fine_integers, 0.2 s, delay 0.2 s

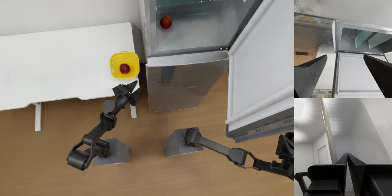R -70 -482 537, 72 45 54, 63 -75 -22, 0. L 287 13 324, 61 -79 9, 6 16 98, 84. Camera -85 14 1224, 32 -4 -95, -13 -99 0
-7006,-48174,53718,-12349,-1844,-20839,33,28718,1292,32411,13729,5889,4146,8419

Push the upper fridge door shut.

-6538,-47015,53689,-12688,-1936,-20860,200,28717,1293,32415,13729,5887,4148,8384
